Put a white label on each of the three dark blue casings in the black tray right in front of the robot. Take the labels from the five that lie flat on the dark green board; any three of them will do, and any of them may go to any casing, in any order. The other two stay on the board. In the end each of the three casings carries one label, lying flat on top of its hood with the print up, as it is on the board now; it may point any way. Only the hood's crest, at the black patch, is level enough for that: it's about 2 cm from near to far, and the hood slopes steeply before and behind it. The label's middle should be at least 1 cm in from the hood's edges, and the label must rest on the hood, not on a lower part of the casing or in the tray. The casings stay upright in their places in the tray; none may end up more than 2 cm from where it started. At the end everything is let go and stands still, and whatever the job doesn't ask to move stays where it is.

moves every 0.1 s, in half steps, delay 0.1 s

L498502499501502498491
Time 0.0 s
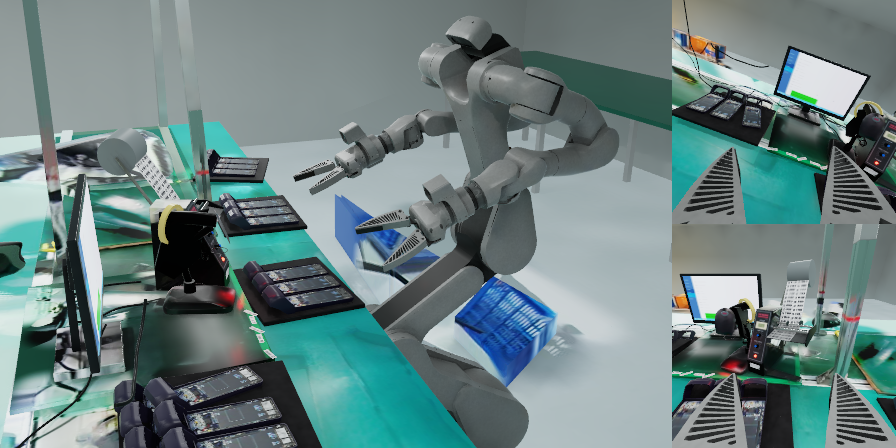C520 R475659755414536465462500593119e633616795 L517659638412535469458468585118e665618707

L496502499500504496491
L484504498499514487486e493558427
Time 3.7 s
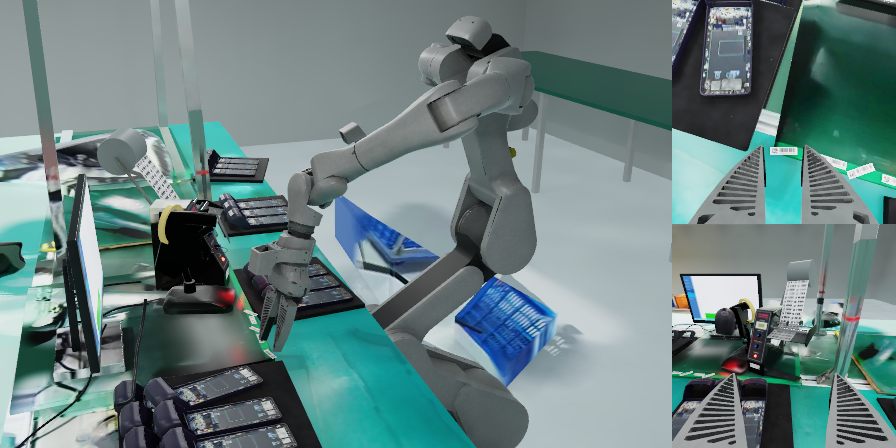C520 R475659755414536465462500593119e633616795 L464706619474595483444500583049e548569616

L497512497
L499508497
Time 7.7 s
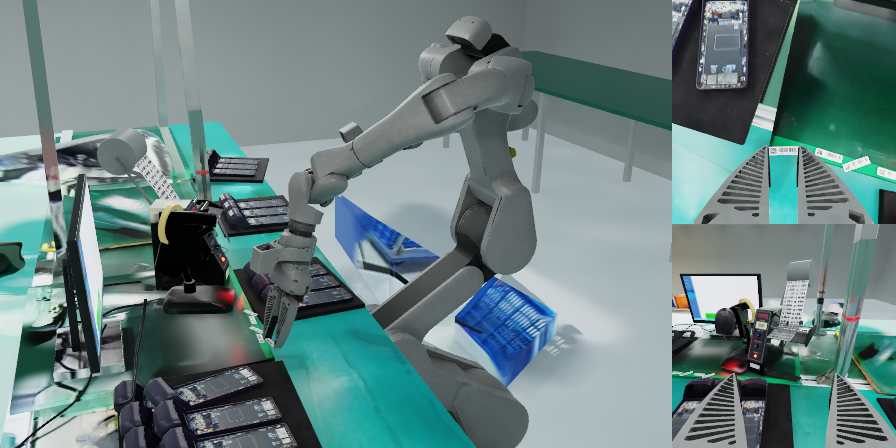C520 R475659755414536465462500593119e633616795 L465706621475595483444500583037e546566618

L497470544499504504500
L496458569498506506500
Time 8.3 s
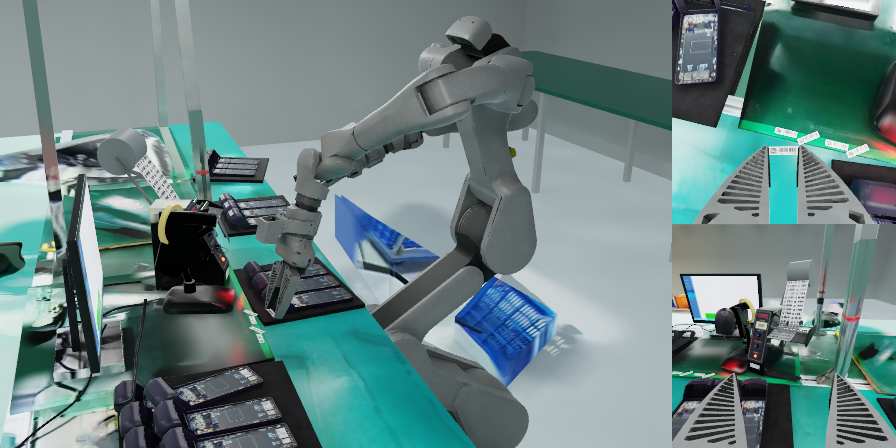C520 R475659755414536465462500593119e633616795 L464697642470594483450500586037e545562620

L497484618497514509500e458482551
L499492619495514507500e449484564
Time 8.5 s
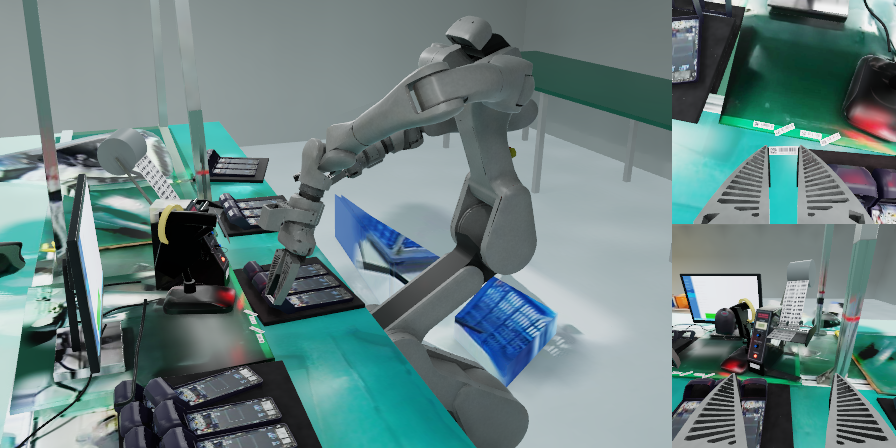C520 R475659755414536465462500593119e633616795 L464695653466592483453499589037e542561624

L493500612495512507500
L495512605496510505500
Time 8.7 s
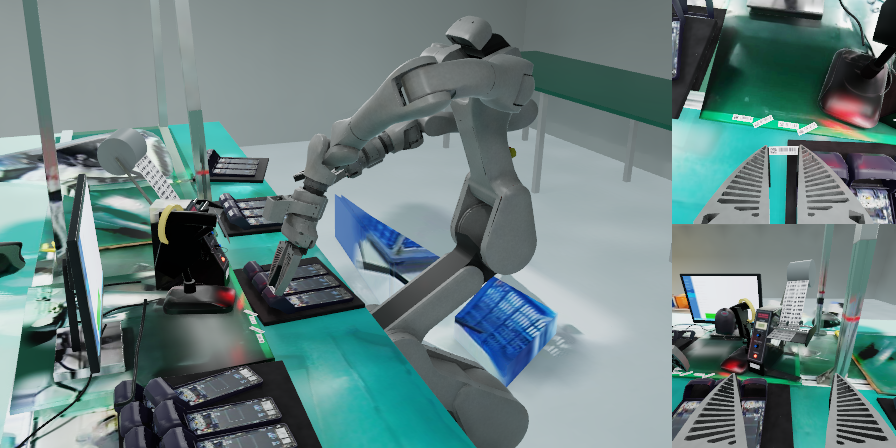C520 R475659755414536465462500593119e633616795 L463694665463591483457499590037e537560630

L503528578497506501500
L503534555e466508558
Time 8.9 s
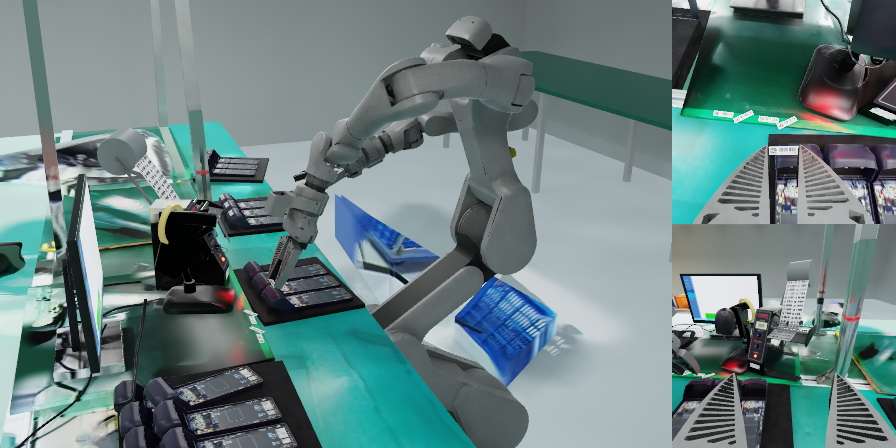C520 R475659755414536465462500593119e633616795 L463695672461591483459499591037e534561634

L500526523e476494547
L495510509
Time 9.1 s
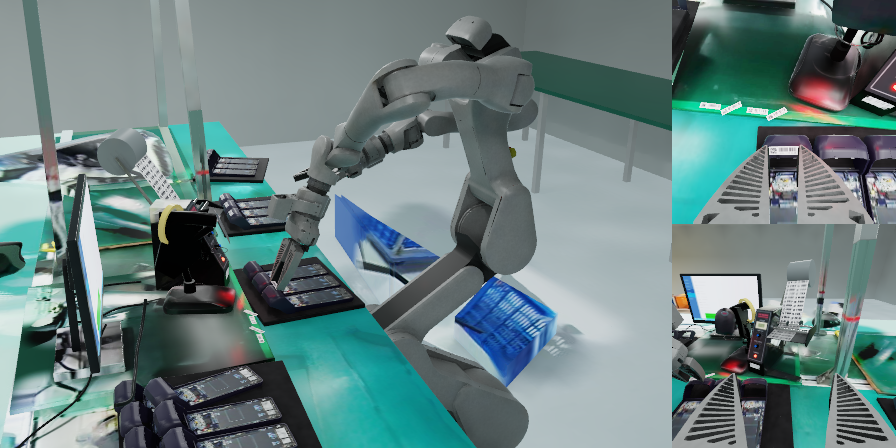C520 R475659755414536465462500593119e633616795 L464699679461591484460500592037e530562640

L494500500
hold
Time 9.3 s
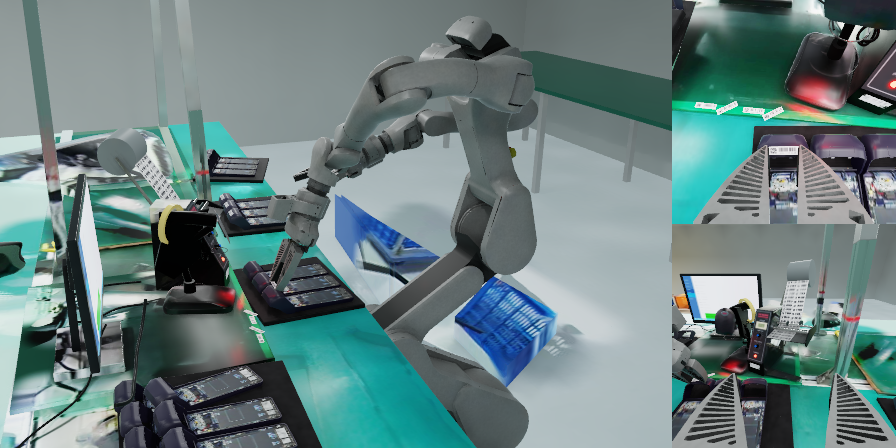C520 R475659755414536465462500593119e633616795 L463699680461590484461500592037e529562642

hold
hold
hold
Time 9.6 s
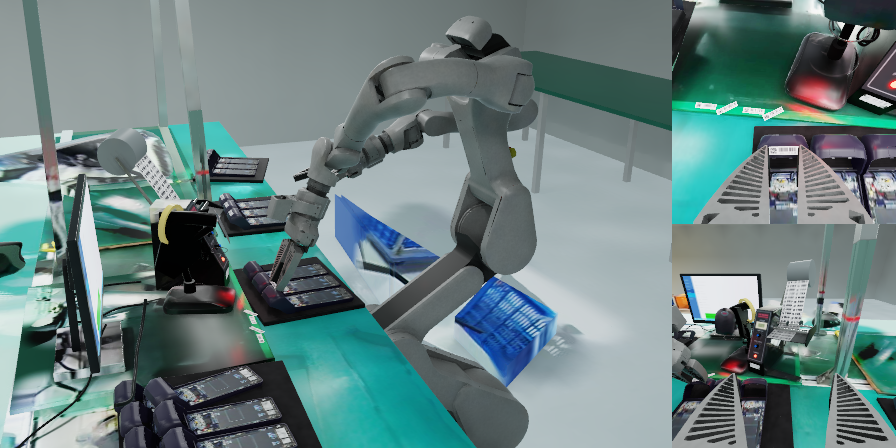C520 R475659755414536465462500593119e633616795 L463699679461590483461500592037e529562642

hold
hold
L500500500500500500514
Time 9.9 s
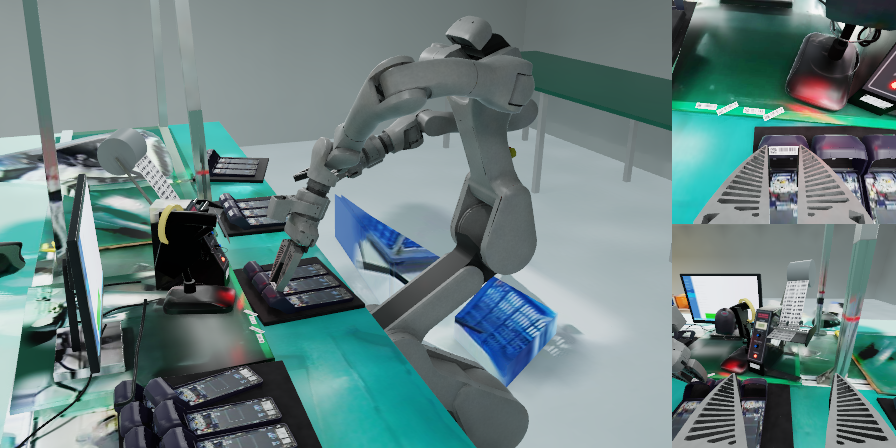C520 R475659755414536465462500593119e633616795 L463699679461590483460500592037e529562642

L500500500500500500514
L500500500500500500510
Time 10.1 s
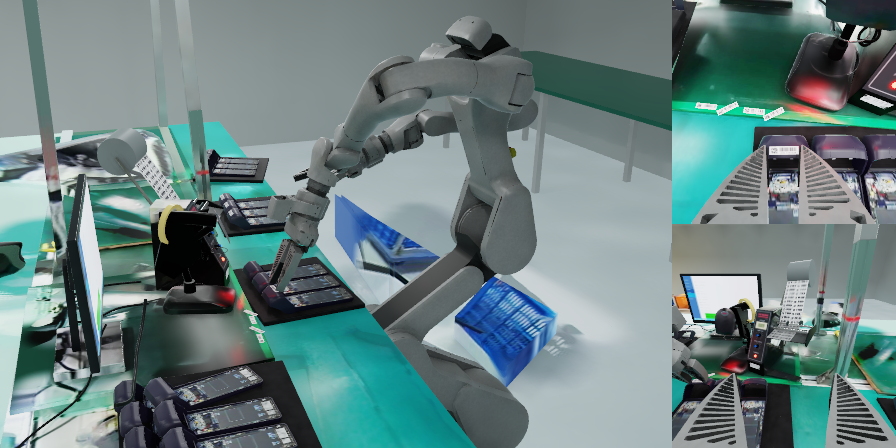C520 R475659755414536465462500593119e633616795 L463699679461590483460500592044e529561642

Le497486514
L500494500e499480515
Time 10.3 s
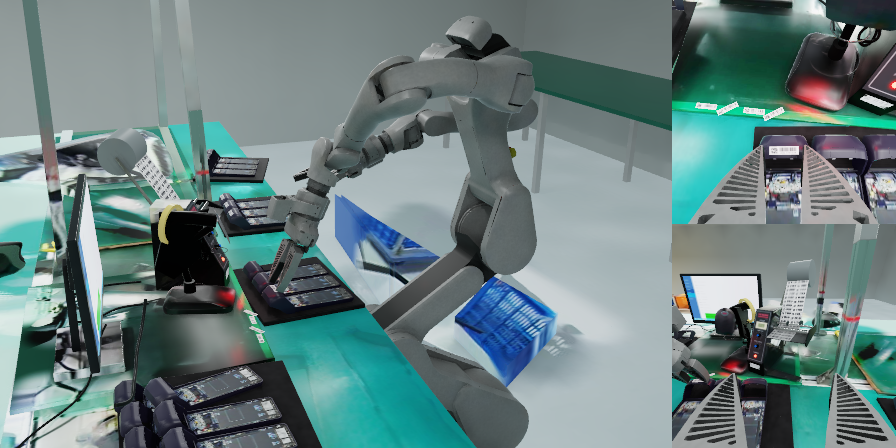C520 R475659755414536465462500593119e633616795 L463700679461591483460500592049e529561643

L494482500499498502500
L494474476500490500500
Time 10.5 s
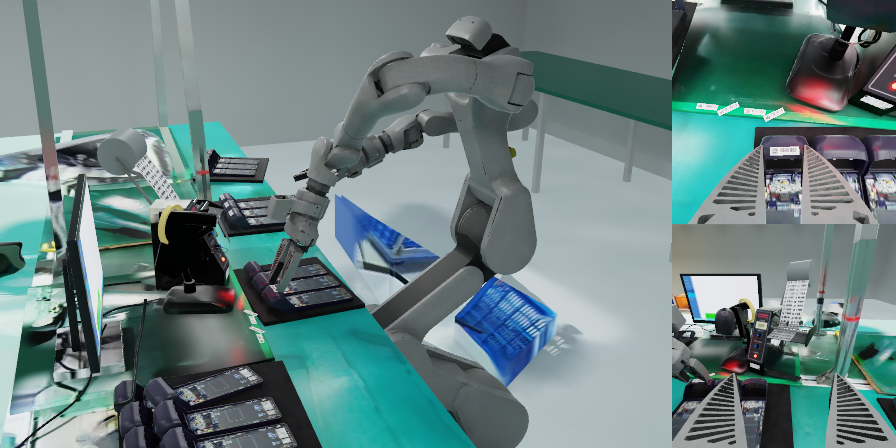C520 R475659755414536465462500593119e633616795 L463699679461590483460500592049e529559644

L491464456500482500500
L480478427500470500500
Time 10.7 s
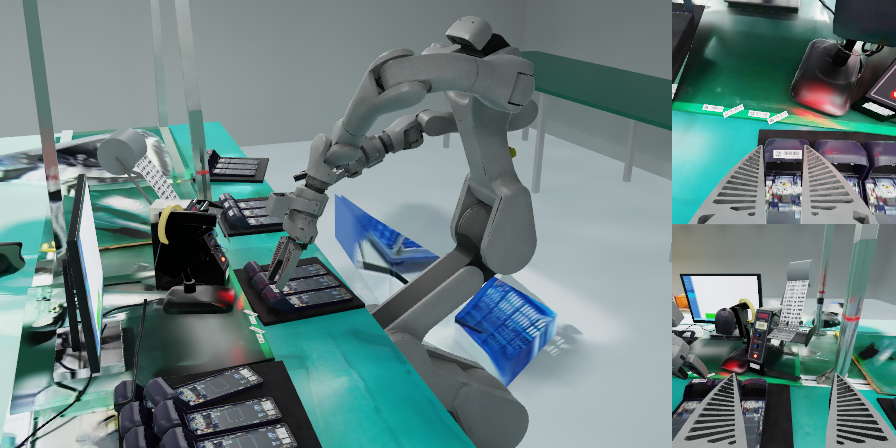C520 R475659755414536465462500593119e633616795 L462697678461590482458500591049e529558643

L473496407500462500500
L474522403500458500500
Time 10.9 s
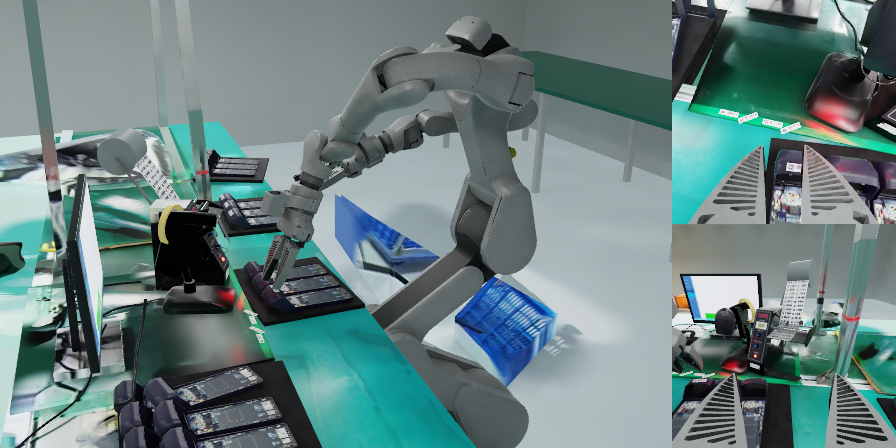C520 R475659755414536465462500593119e633616795 L460694668464590477447500585049e531557641

L477538406502456501500
L482552421503464499500e494562487
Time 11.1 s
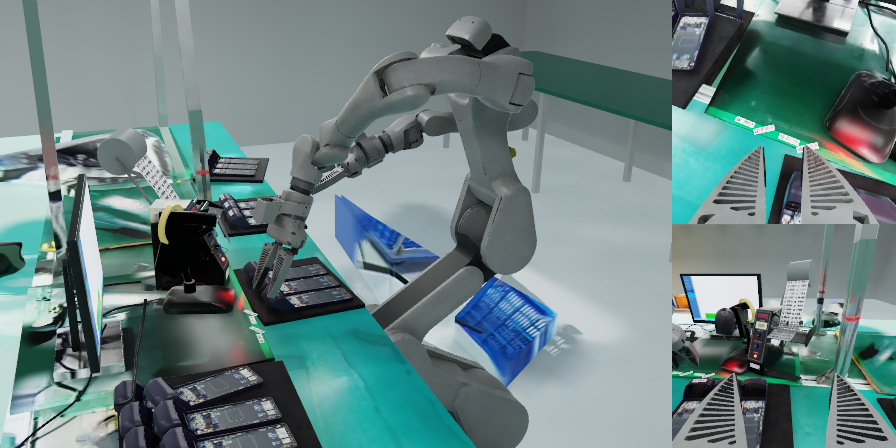C520 R475659755414536465462500593119e633616795 L457696659467590472435500576049e530560640

L487560431501470498500e493568491
L498562452499482497500
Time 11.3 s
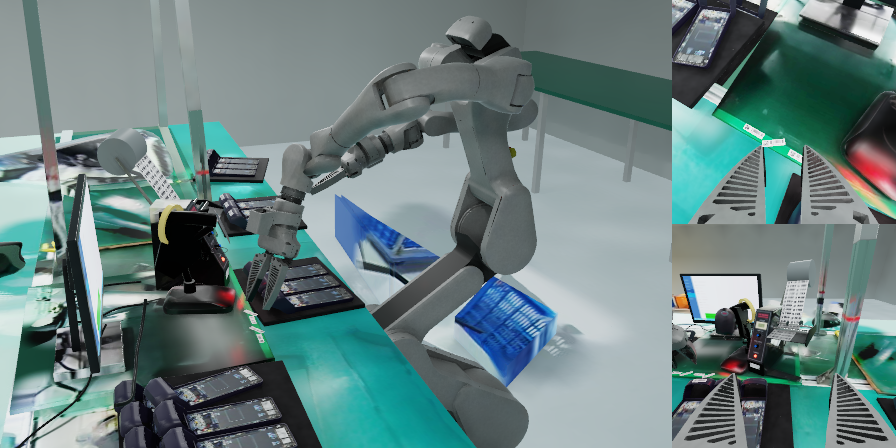C520 R475659755414536465462500593119e633616795 L454700651470590469426499567049e530566639

L501554473501492498500
L499532491
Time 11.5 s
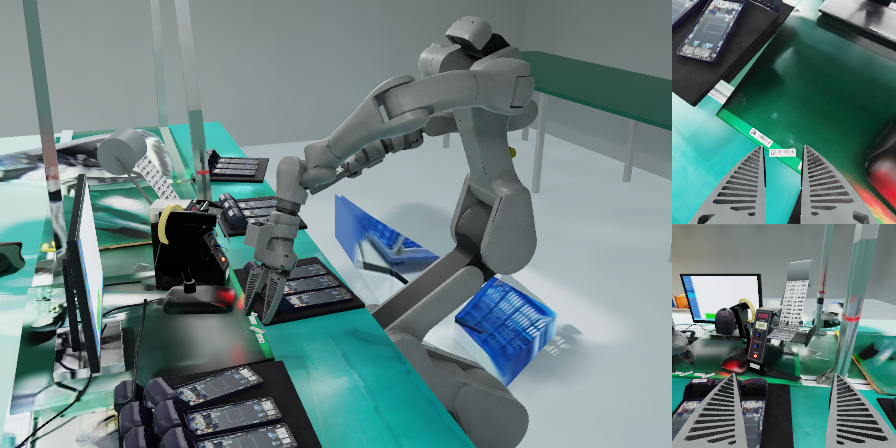C520 R475659755414536465462500593119e633616795 L454706647473590467422500563049e529571639

L501520496
L500510500
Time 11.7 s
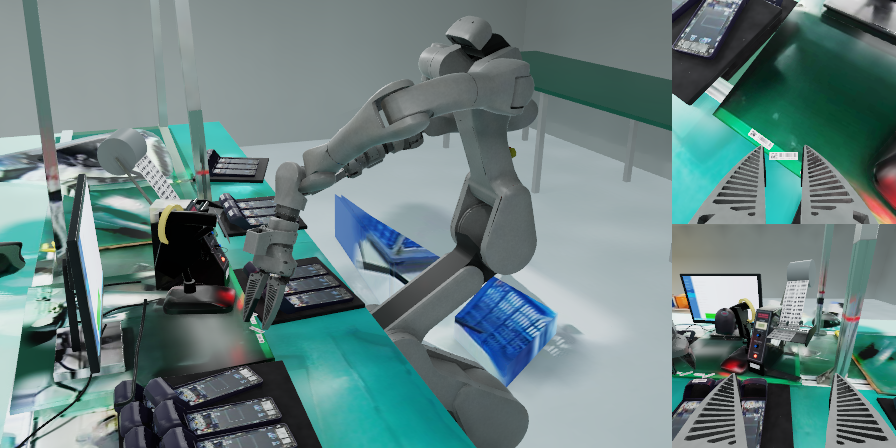C520 R475659755414536465462500593119e633616795 L453708646473591467422499562049e529573639

L501506503e501510496
L501504503e502508494
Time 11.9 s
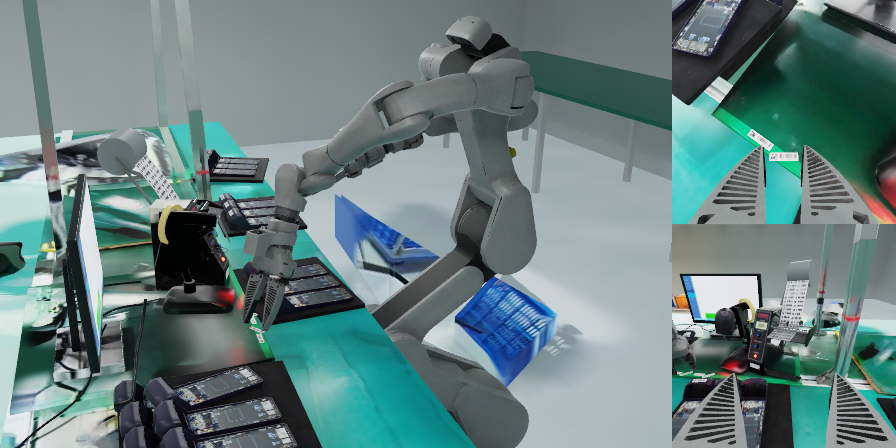C520 R475659755414536465462500593119e633616795 L453709645473590467422499562049e529573639

L506504502
L504504501
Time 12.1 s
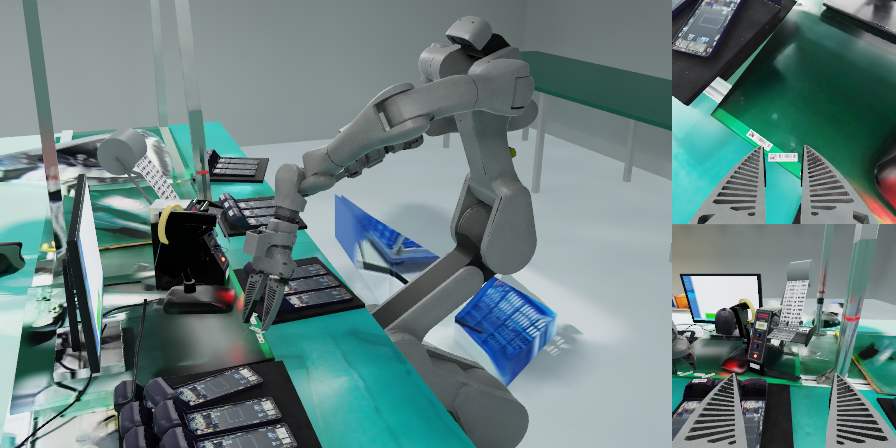C520 R475659755414536465462500593119e633616795 L453709645473590467422499562049e529574638

hold
hold
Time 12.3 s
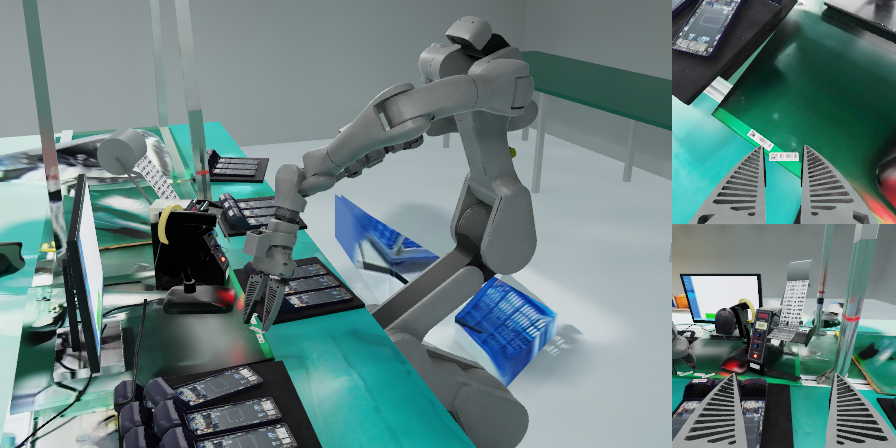C520 R475659755414536465462500593119e633616795 L453709646473591467422500562049e529574638

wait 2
L501504503
L501510503
L500508500
L499506497
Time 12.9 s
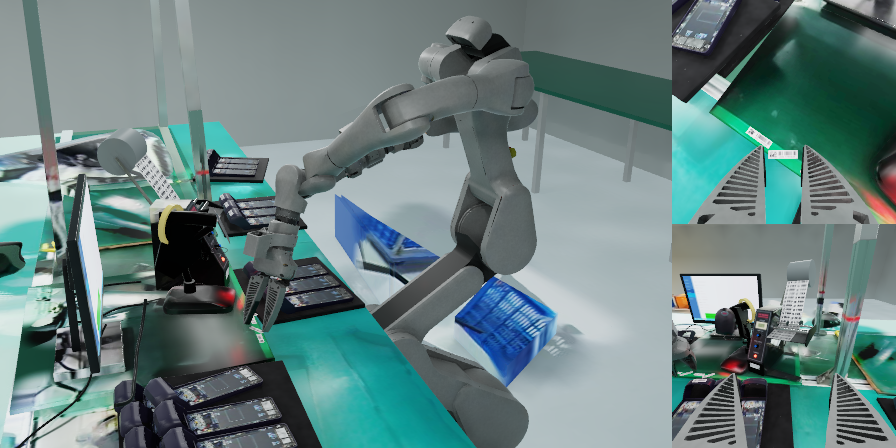C520 R475659755414536465462500593119e633616795 L454710646473591467422500563049e529575639

L499502497
L499502497
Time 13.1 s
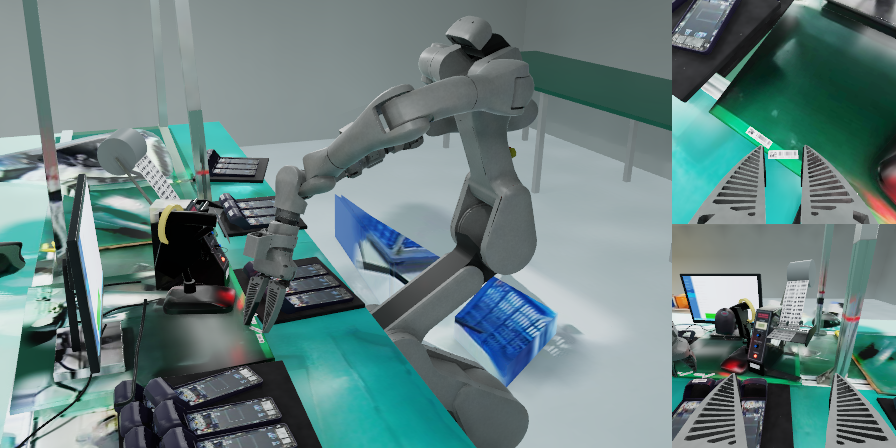C520 R475659755414536465462500593119e633616795 L454711646473591467422500563049e529575639

L499502497
L499504497
L500500500
hold
L500498500
hold
L500500500500500500486
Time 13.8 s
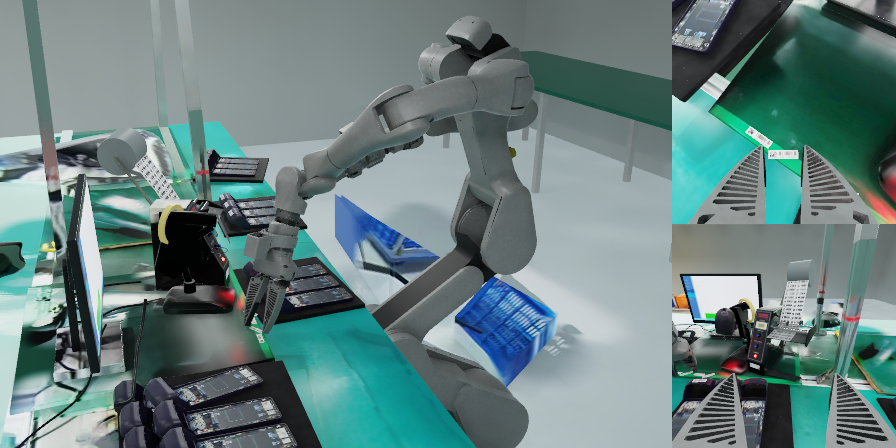C520 R475659755414536465462500593119e633616795 L454711646473591467422500563049e529575639

L501502498500500500486
L501502498500500500492
